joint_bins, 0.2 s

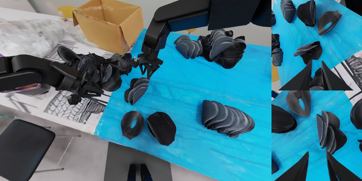R joints -94 12 118 -75 -60 65 28, 515 -29 208, -26 12 -96, 76 64 -12, 37. L joints 69 -66 -92 116 -22 -37 30, 412 186 204, -6 -69 -72, -44 66 -61, 20. Torso joints 42. Base. Camera 216 25 569, 50 0 -87, 0 -100 0

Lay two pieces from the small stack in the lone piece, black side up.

132 117 132 148 119 133 147 94 128 128 128 128 128 128 128 54 128 128 128 128
